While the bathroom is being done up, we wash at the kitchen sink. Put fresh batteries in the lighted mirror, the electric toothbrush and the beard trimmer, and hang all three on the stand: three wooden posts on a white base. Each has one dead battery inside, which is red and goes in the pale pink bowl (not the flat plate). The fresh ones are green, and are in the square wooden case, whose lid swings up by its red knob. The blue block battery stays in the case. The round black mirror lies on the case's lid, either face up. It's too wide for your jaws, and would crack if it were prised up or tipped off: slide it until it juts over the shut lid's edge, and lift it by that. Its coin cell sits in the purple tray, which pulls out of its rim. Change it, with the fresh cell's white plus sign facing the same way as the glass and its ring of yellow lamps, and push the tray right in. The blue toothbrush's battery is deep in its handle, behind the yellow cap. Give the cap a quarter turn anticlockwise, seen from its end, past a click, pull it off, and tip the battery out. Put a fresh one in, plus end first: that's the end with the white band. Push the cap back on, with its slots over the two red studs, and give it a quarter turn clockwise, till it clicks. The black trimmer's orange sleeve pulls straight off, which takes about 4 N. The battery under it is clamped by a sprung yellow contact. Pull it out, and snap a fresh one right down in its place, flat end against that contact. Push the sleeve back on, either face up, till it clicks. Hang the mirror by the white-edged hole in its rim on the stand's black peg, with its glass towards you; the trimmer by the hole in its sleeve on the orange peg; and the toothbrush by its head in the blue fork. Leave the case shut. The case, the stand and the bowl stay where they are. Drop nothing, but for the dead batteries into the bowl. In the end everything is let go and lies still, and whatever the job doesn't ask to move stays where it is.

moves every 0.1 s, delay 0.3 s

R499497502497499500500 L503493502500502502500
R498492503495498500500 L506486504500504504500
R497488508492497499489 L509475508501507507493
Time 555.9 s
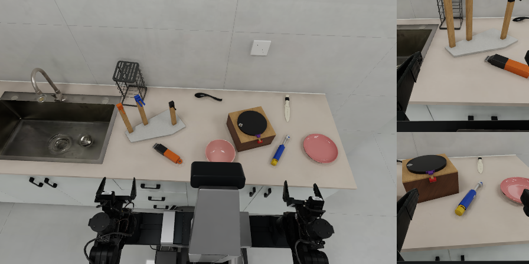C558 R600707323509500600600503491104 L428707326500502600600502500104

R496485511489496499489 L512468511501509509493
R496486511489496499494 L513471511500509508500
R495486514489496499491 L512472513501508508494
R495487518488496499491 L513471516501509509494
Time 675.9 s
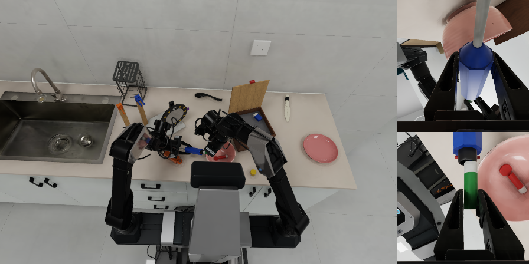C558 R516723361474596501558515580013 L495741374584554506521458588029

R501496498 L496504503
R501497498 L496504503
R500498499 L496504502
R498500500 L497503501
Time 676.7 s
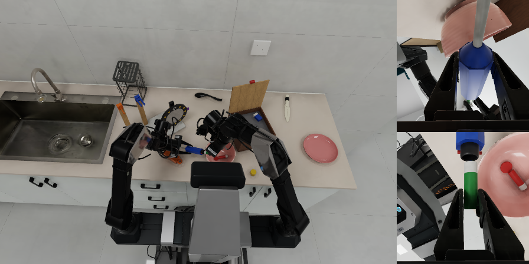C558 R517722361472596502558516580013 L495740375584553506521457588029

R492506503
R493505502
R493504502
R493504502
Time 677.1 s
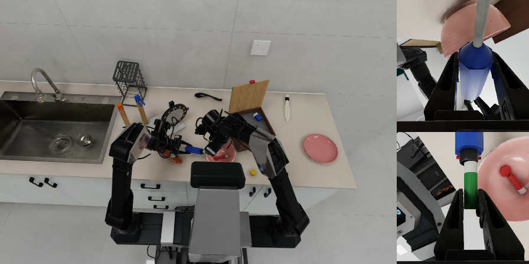C558 R516723362472596501558516580013 L495740375584554507520457588029

R492504502
R494504501
R495503501
R495502501
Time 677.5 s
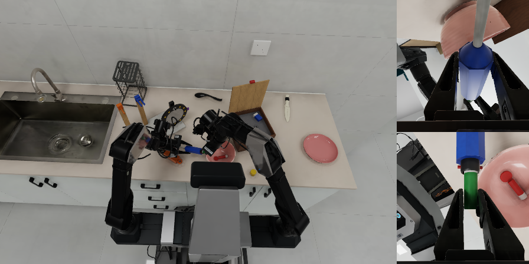C558 R513725363472596501558516580013 L495740375584554507520457588029

R496502500
R498501500
hold
hold
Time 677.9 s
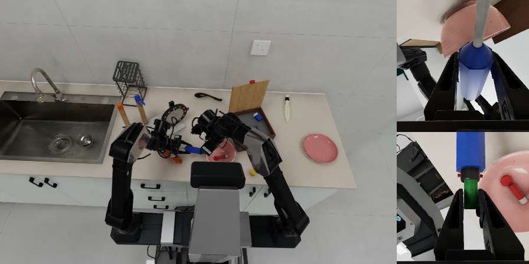C558 R512726364472596501558516580013 L495740375584554507520457588029

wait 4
R499500499501500500514
R499500499500500500513
R500500499500499500510
hold
hold
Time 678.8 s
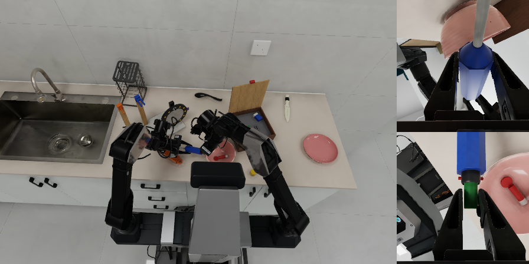C558 R511726364472596501558516580024 L495740375584554507520457588029

hold
hold
hold
hold
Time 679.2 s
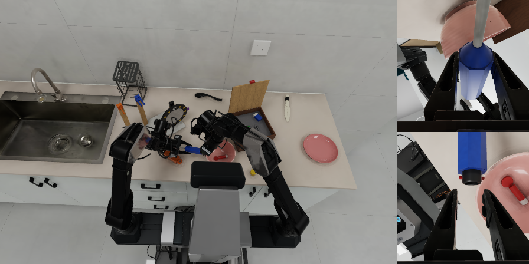C558 R512726364472596501557515581025 L495740375584554507520457588029

hold
R501496501
R503492502500501500500
R511488500500502499500
R517487498500502498500
R528496499500504497508
R534507501500506496508
R529509500500505496505
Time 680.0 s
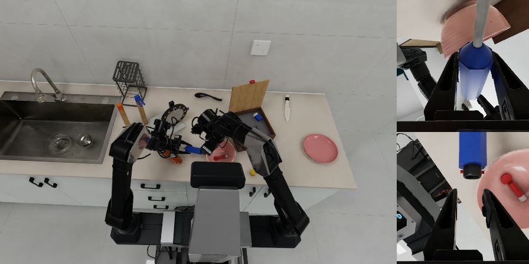C558 R514722363473596501558515580025 L495740375584554507520457588029

R527512501500505496500
R529516501500505495500
R532518500499505494500
R534518499499505495500
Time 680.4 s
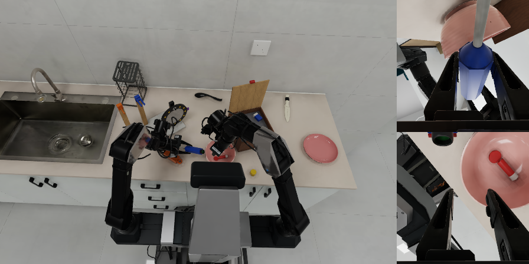C558 R525726363478597504564512576032 L495740375584554507520457588029

R534518498499505495500
R534518496499505495500
R533518494499505496506
R534518492498505496506
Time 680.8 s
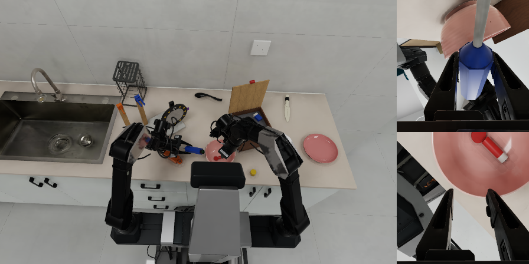C558 R537733363485599503569508572032 L495740375584554507520457588029

R533516492498505495500
R533517493499504495500
R533517493499504496500
R533517492498504496500
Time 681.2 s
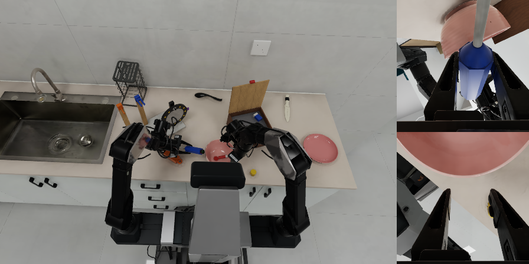C558 R550740360491600502574505567038 L495740375584554507520457588029

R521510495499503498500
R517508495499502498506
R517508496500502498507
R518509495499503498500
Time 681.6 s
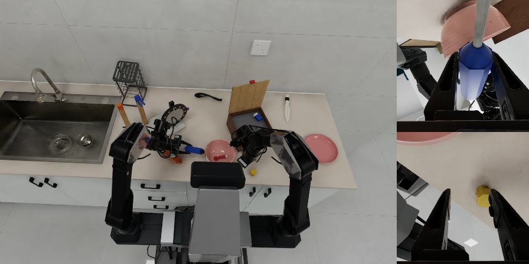C558 R561746357496600501577503564038 L495740375584554507520457588029

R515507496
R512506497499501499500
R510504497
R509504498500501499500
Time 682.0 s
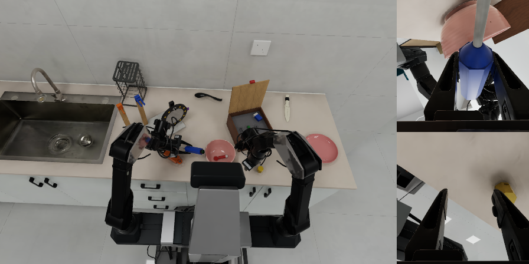C558 R566749356498600500578502563044 L495740375584554507520457588029

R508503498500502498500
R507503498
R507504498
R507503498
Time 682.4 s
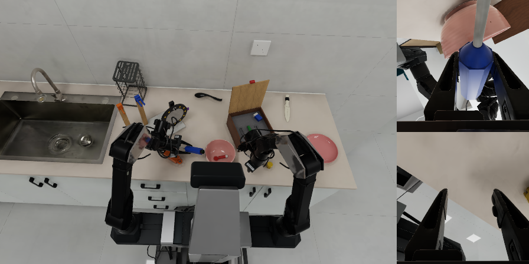C558 R569751355499600500578501562044 L495740375584554507520457588029

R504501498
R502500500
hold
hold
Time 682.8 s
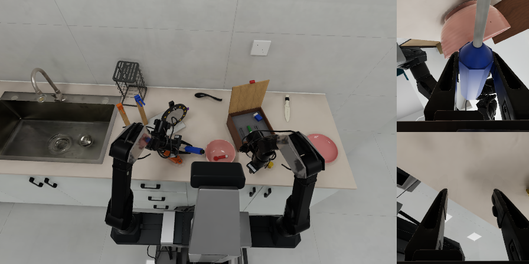C558 R571752354499600499579501562044 L495740375584554507520457588029

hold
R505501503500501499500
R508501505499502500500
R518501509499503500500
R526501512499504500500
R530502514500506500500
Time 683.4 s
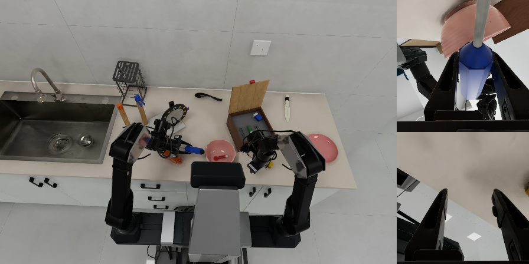C558 R573752354500600500579500561044 L495740375584554507520457588029

R528501514500506500500
R524501512499505500500
R520501510499504500500
R516502507499503500500
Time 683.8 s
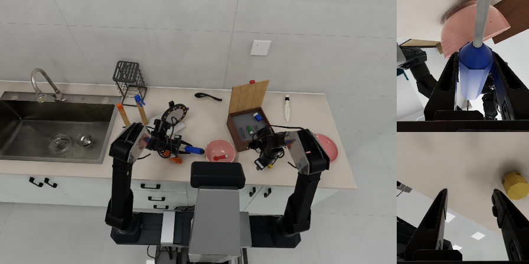C558 R583752359500600500582501557044 L495740375584554507520457588029

R513501505
R510501504500502500500
R508501504
R507501503
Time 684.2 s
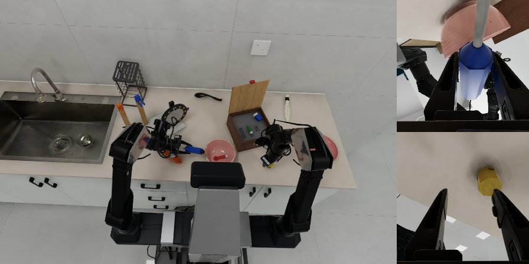C558 R590752362499600499584501554044 L495740375584554507520457588029

R507501504500502499500
R507500504
R507500504
R504501502
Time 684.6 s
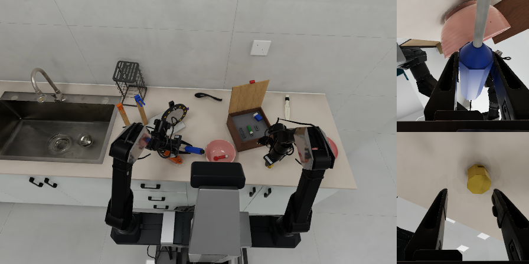C558 R593752363500600499585500552044 L495740375584554507520457588029

R502501501
hold
hold
hold
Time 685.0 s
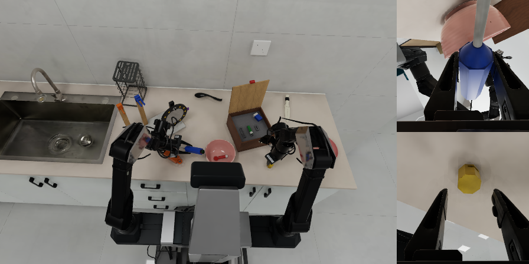C558 R594752364500600500586500551044 L495740375584554507520457588029

hold
R500504499499501501500
R500508499
R500514499
R499518498499502501500
R499519497
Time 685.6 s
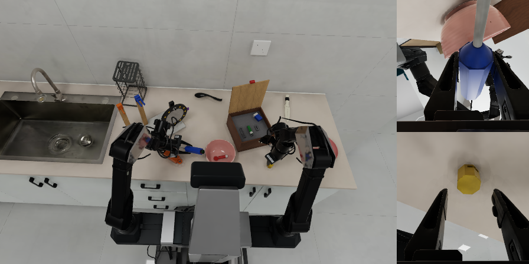C558 R595753365500600500586500551044 L495740375584554507520457588029

R499517498
R499512498
R499508498
R499504499
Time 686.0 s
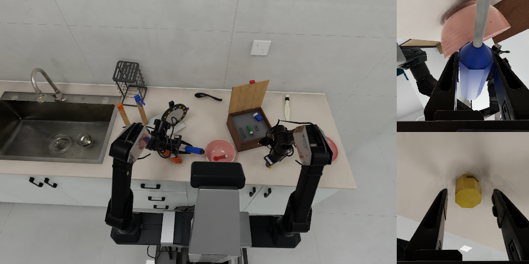C558 R594760365500600499587501550044 L495740375584554507520457588029

R499502500
R499501500500501500460
R499500500500501500460
R499500500500500500469
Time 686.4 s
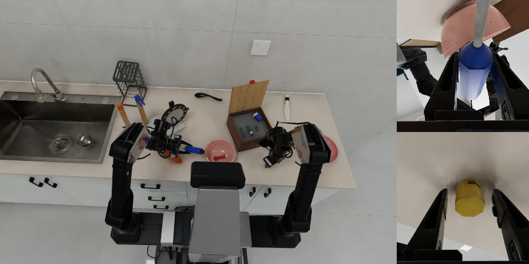C558 R594761364500600499587501550044 L495740375584554507520457588029

R499500500500500501475
R499500500500500500475
R499500500500500500475
hold
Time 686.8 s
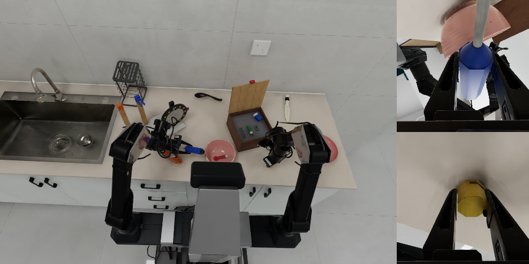C558 R594762364500600499587501549026 L495740375584554507520457588029

hold
R500496501
R500491501
R496482502502500501490
R492473504504499501490
R481473508509498503490
R470476511513498505490
R478485507510498504490
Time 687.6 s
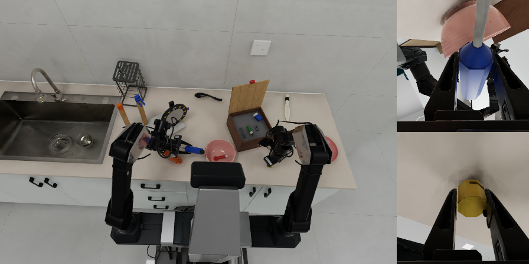C558 R594757364499600499587501549026 L495740375584554507520457588029

R477488504509497505490
R470488505511498507490
R470488504511497506490
R469486502511496507490
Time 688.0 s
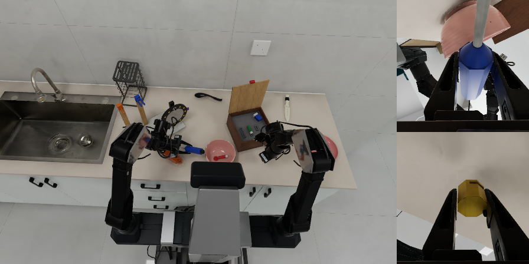C558 R585750368493599513586499550026 L495740375584554507520457588029

R466485501511497508490
R469486500510496507490
R469485497510495508490
R468483495510496510490
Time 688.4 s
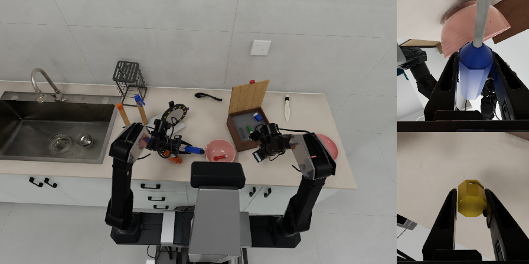C558 R573746370484595528585499552026 L495740375584554507520457588029

R470483494509496509490
R470482492508495510490
R468481490508495511490
R471482490507495510490
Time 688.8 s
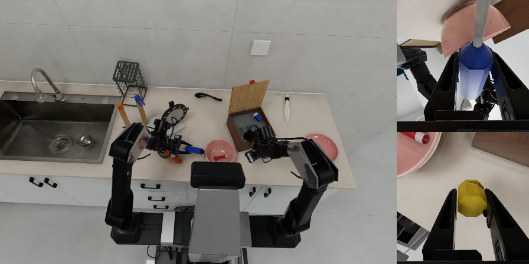C558 R561740369472588539583502556026 L495740375584554507520457588029

R471482489507494510490
R469481488507495511490
R471482488506495510490
R469485489505494510490
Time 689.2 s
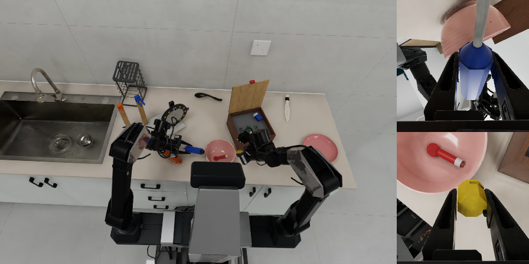C558 R549733367457579545578507562026 L495740375584554507520457588029

R465488491505493511490
R465491491504493511490
R466494491503494510490
R468495492502494509490
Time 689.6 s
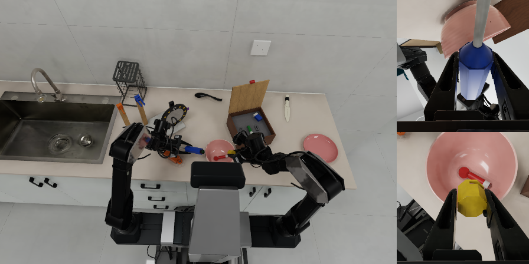C558 R537727363443567548572514568026 L495740375584554507520457588029

R471496492502494508490
R479498495501496506490
R483501496501497504490
R485502498501498502490
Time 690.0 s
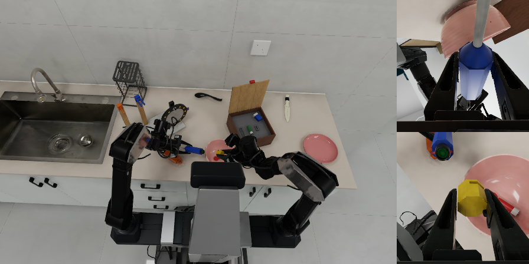C558 R524724361431556546565520573026 L495740375584554507520457588029

R487502499500498502490
R489502500
R491500501501499502490
R491500500
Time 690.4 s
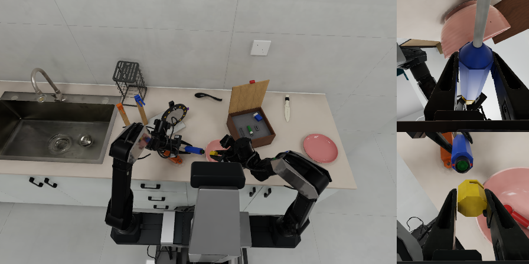C558 R519725360428553544562522575026 L495740375584554507520457588029

R493502501
R493503502
R494502503
R496501502
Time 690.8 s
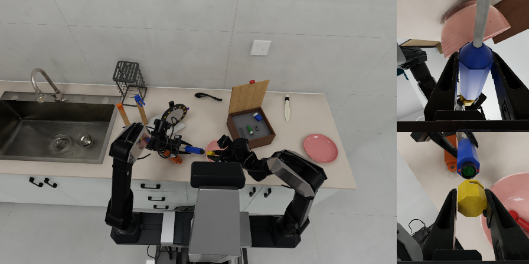C558 R516725361426552543561523576026 L495740375584554507520457588029

R498499501
hold
hold
hold
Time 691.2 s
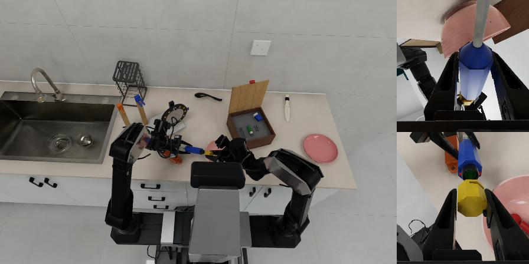C558 R515726361426552543561523576026 L495740375584554507520457588029

hold
R499500501
R498501501
R496501503
R495502504501499500490
R495503504
R495503504
R496502503
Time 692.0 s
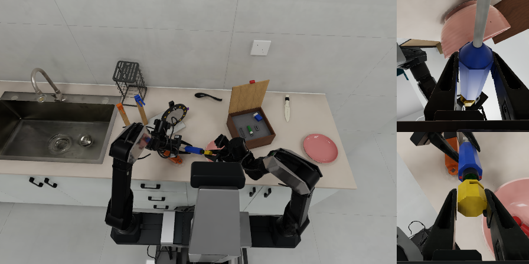C558 R513726362426551544561523576026 L495740375584554507520457588029

R497502502
R498502500
hold
hold
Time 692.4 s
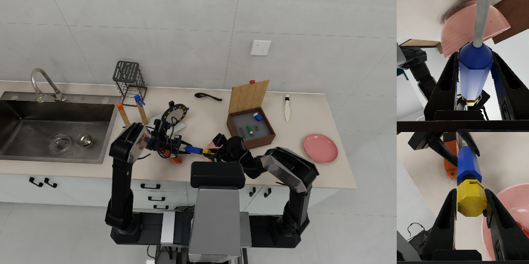C558 R512726364426551544561523576026 L495740375584554507520457588029

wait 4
R499501501
R498502501
R496503502
R495504503
R497503502
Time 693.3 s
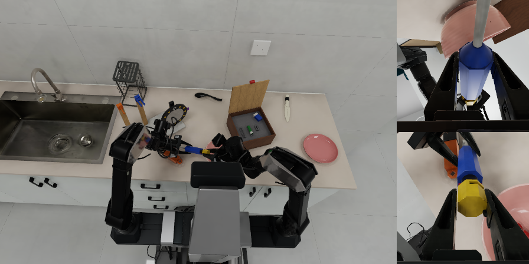C558 R511727364426551543560522577026 L495740375584554507520457588029

R497503502
R495503503
R495503502
R497503502
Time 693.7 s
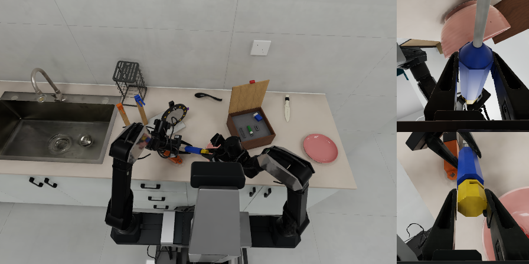C558 R510728365426551543560522577026 L495740375584554507520457588029

R498503502
R498502501
hold
hold
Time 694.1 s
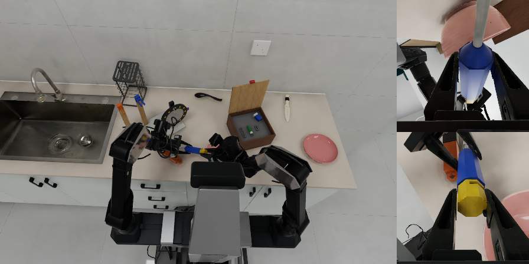C558 R509729365426551543560522577026 L494741375584554507520458588029

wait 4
R500500500497502502490
R500500500493505504490
R500500500486509508490
R500500500480513511490
R500501500477516513490
